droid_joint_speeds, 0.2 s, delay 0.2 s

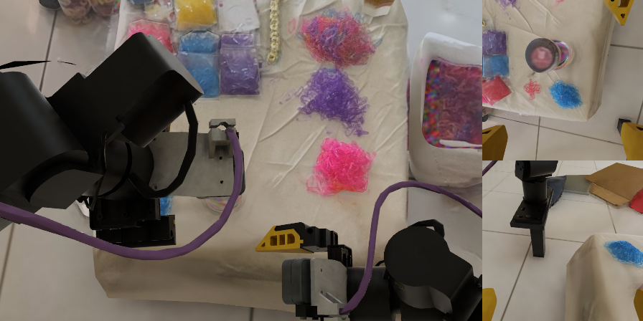R joints 56 66 11 33 -33 -17, 91 -9 335, -3 95 -31, 100 5 7, 92. L joints -49 78 82 -76 0 36, 185 99 447, 20 -23 -95, -98 -11 -18, 79. Camera 1 3 1080, 31 3 -95, 6 -100 -1

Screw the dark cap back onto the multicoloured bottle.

done
